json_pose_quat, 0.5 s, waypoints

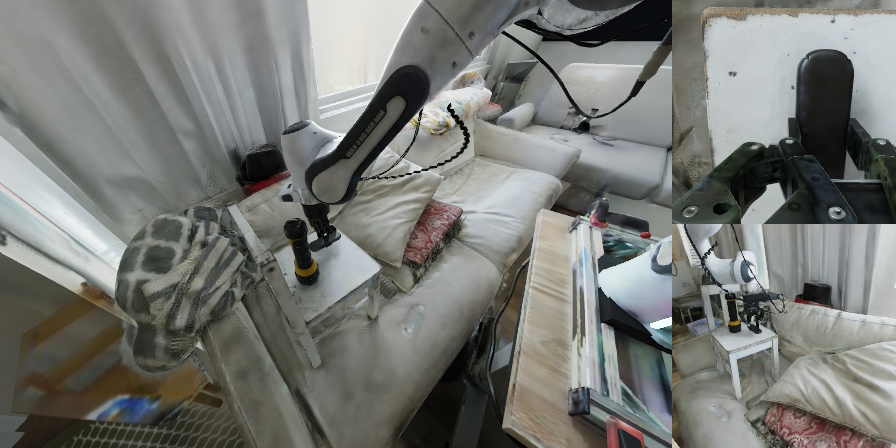R 652 174 329, -8 -2 -100, -96 28 7, 38. Camera 320 486 827, 48 -54 -69, -78 -62 -6
{"arm": {"position": [0.652, 0.174, 0.329], "rotation": [0.038, 0.601, -0.798, -0.015], "gripper": 0.038}}

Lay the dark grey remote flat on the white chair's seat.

{"arm": {"position": [0.662, 0.172, 0.311], "rotation": [0.044, 0.603, -0.796, 0.004], "gripper": 0.000}}
